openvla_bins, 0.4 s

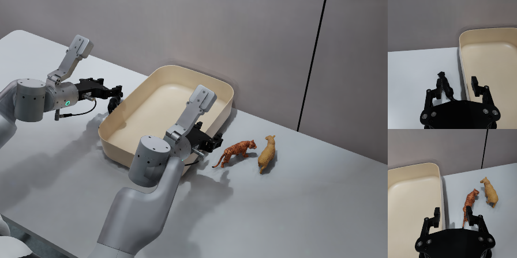R 31 8 1127, 45 -22 87, 82 47 -31, 48. L -222 -111 1256, 50 -21 84, 84 35 -41, 54. Camera 931, 0 -72 -70

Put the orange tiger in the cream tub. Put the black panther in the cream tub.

139 136 137 97 128 168 172 123 131 139 84 96 113 189
